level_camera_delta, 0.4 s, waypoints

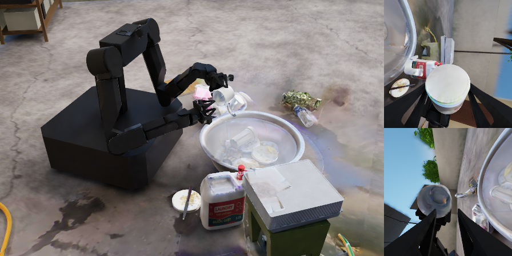R 101 913 1526, 84 -11 53, 12 99 2, 42. L 159 875 1585, 45 23 -86, 10 -97 -20, 75. Camera 1331, 0 56 83, 100 0 0

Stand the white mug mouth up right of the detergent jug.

R537501520501498502499 L500500500500500500460
